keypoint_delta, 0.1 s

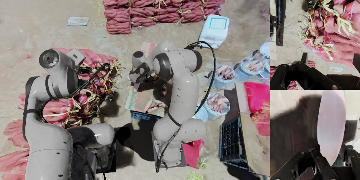R 23 1120 690, 0 100 2, -97 0 23, 41. L -307 710 493, -4 89 45, -100 -2 -6, 89. Camera 1138, 0 88 47, 100 0 0

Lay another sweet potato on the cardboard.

R499505502460501510539501491
